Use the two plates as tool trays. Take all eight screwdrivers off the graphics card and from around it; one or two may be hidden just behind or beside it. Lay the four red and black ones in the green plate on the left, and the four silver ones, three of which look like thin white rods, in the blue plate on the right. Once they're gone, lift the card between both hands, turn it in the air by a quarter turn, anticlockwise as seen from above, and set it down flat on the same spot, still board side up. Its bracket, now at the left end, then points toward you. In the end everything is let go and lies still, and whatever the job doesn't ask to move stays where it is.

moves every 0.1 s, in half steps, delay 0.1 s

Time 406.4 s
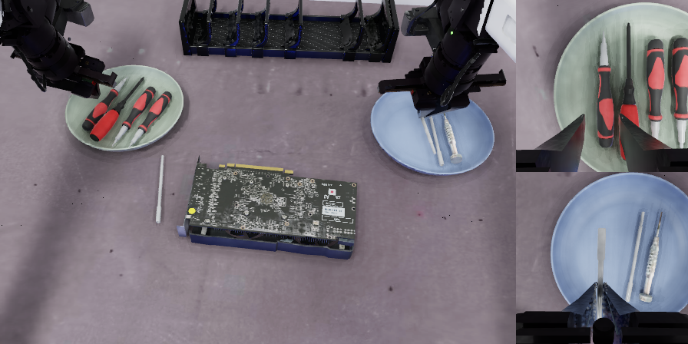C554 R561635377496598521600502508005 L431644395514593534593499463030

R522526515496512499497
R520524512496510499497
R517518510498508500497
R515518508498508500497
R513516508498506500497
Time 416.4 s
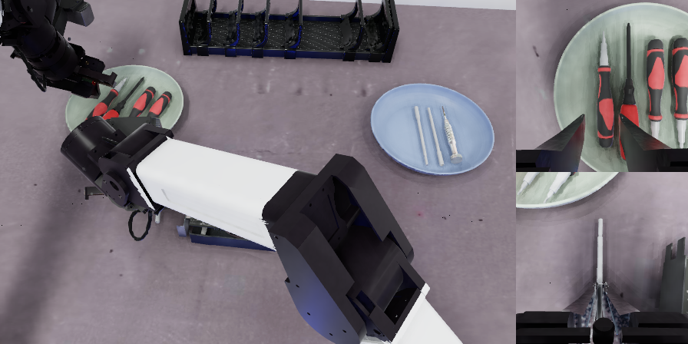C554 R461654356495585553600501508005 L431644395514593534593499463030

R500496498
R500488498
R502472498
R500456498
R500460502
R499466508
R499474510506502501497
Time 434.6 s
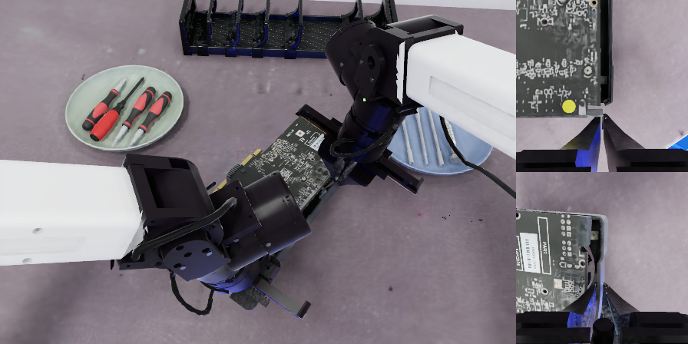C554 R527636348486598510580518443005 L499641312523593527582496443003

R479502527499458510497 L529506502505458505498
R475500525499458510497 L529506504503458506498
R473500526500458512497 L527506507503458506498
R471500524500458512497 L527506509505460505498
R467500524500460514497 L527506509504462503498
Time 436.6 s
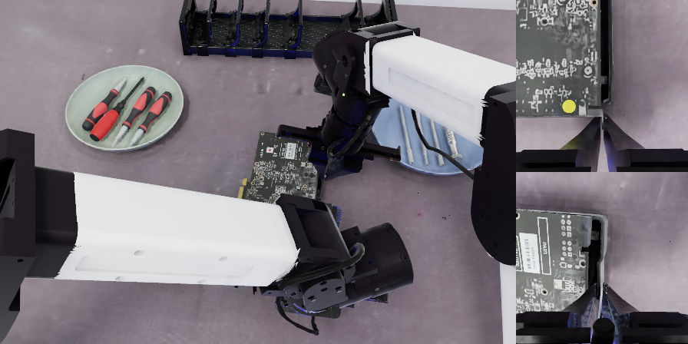C554 R523649359483599503598517486004 L516654314508593536599497487003

R480506499498496514497 L492510499
R480508499498496514497 L492510499
R478508499498496514497 L494508499
R482506498497496510497 L494508499
R484504498497496508497 L496506499
R488502498499498506497 L498504498
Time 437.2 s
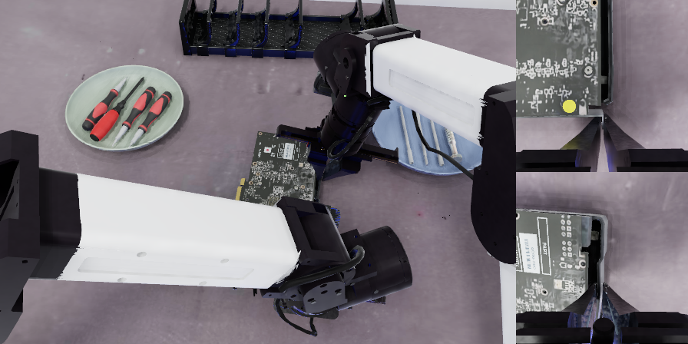C554 R522650359480598503597520487004 L515655314506593537599498487003

R492500497
R492498497
R494498497
R494500497
R494500497
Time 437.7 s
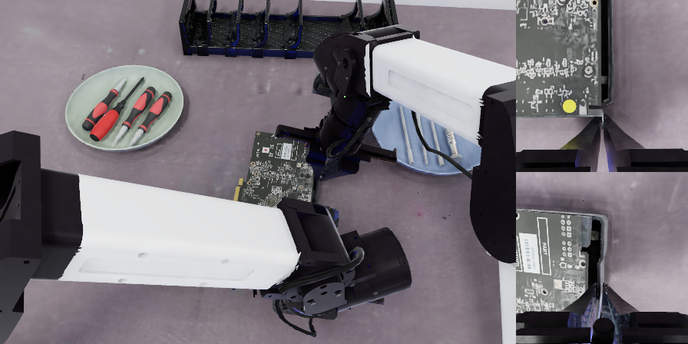C554 R522650359479598503597521488004 L515655314506593537599499488003

R496498497
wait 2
R502500498498500502514 L502500498500500498514
R506498497498500502505 L500498498500500498507
R508494497 L500490500
R513490494499498492500 L501478508
R519482494499498490500 L501470506
R521474493499500490500 L502462504506502501500
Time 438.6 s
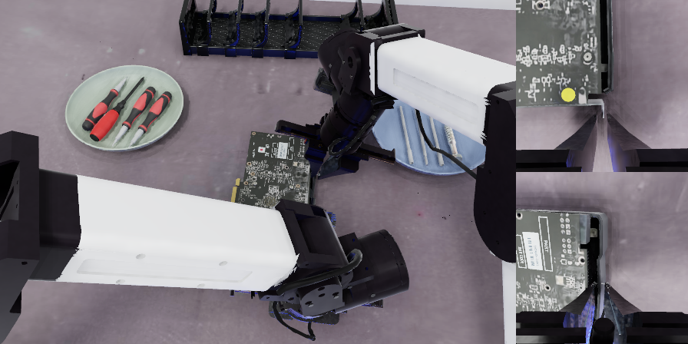C554 R521649359473596502595527487008 L514656312506594534599498489009

R523456491498500488500 L501444496506502499507
R525442491498500488500 L497428488506500499507
R533434492506500481512 L484412502508504499518
R539436493515502474512 L472408518510510501515
R554450495519502471519 L454426532512512502521
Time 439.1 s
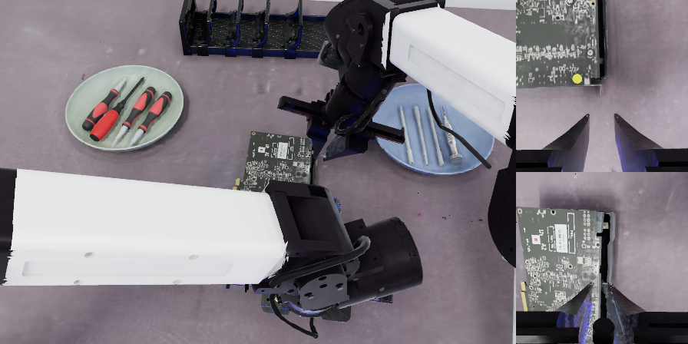C554 R522634359475597508596526489018 L513640310508594534599496487029

R564464498519504471514 L443444542514512502514
R563480500513504474507 L448466537510510503507
R569486503513504474513 L448474537510512501515
R571488503515502474513 L446476539510512501515
R569490503515502474507 L452476536510512499508
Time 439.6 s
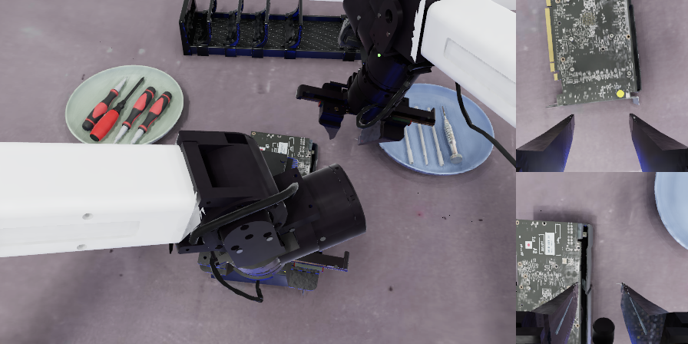C554 R530627359484597520598518490040 L501632316509592537598497481052

R565490504515504476518 L462480531510510499500
R563494502513504476517 L467484524508510499500
R559494503511504476509 L474484521508508499500
R553496503507504479500 L478486521506508499500
R546496500506502481500 L484488518506506499500
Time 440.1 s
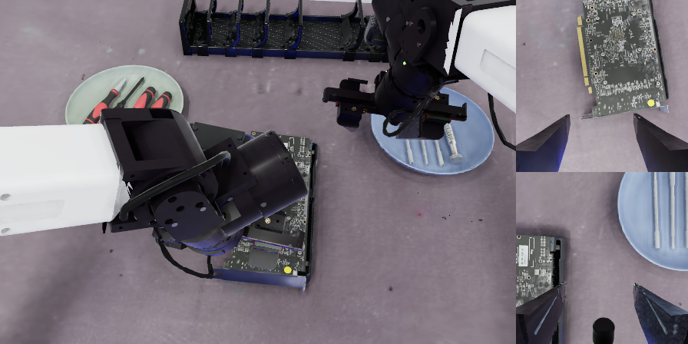C554 R539625360492595531599511491060 L491630322512591540597498477057

R542498499506502483500 L486488516506506499500
R540496499504504483500 L490488513506506499500
R538496499504504483500 L490488513506506499500
R540498497504504481500 L488488514506504499500
R538498497504504481500 L488488514506504499500
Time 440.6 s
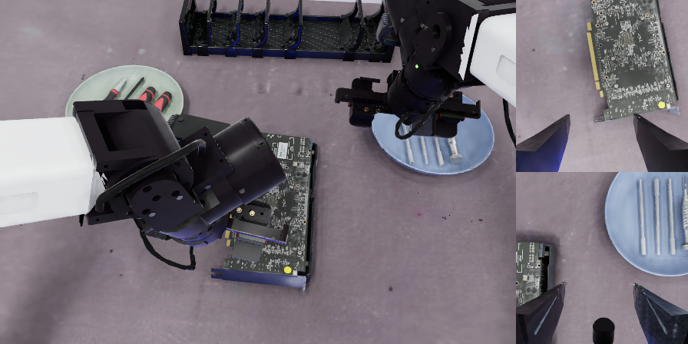C554 R543624361495594535599509491060 L488629324513591540597498475057

R534500498502504484500 L495490511506504499500
R528500496500504486500 L501490508506504499500
R526500495498504486500 L501492506
R526500495498504486500 L501492506
R526500495498504486500 L501492508
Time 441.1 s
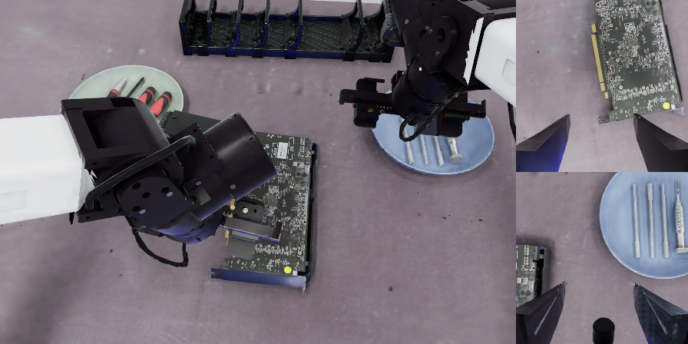C554 R544624361497593537599507491060 L486629324513590541597498474057

R526500495498504486500 L501490508
R518500496499502490500 L501492506
R512500497 L501494506
R506500499 L501496504
hold
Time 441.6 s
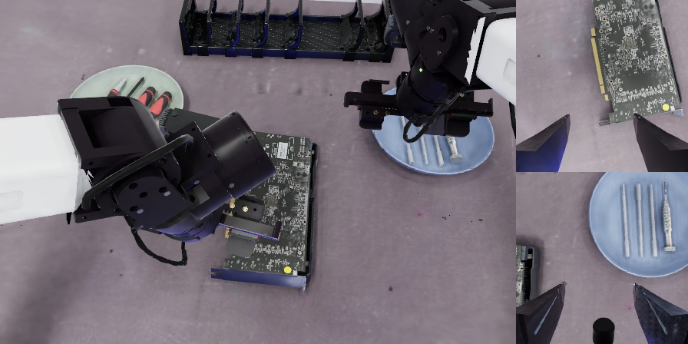C554 R547624360502593537599502490060 L487628325514590542596498473057

hold
hold
hold
hold
hold
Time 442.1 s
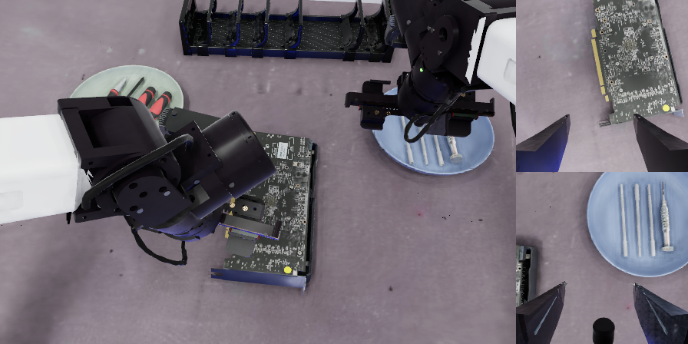C554 R547624360502593537599501490060 L487628325514589543596498473057

hold
hold
hold
hold
hold
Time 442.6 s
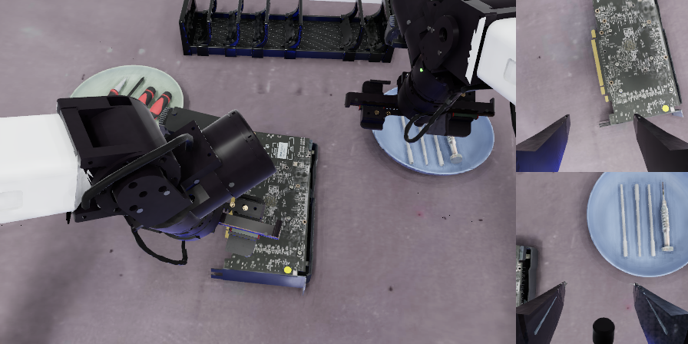C554 R547624360502593537599501490060 L487628325514589543596498473057

hold
hold
hold
hold
hold
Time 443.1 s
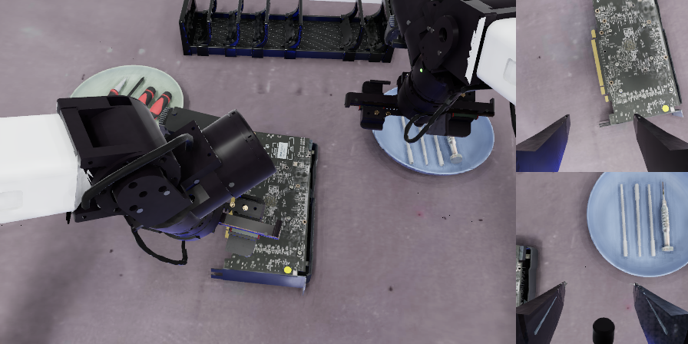C554 R547624360502593536599501490060 L487628325514589543596498473057

done
